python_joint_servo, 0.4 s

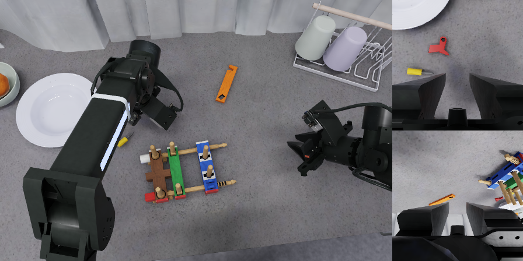R joints -23 90 30 -1 -36 -32, 310 -277 139, 57 39 -72, -38 90 19, 27. L joints -23 152 135 -56 -15 115, 529 48 86, 31 11 -95, 64 -76 12, 36. Camera 157 6 756, 36 -11 -92, -29 -96 1
right.servo_j([-0.397, 1.576, 0.530, -0.012, -0.630, -0.565])
right.gripper.move(0.027)
left.servo_j([-0.401, 2.656, 2.362, -0.986, -0.254, 2.005])
left.gripper.move(0.036)

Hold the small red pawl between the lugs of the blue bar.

right.gripper.move(0.028)
left.servo_j([-0.369, 2.730, 2.426, -0.985, -0.270, 2.198])
left.gripper.move(0.038)
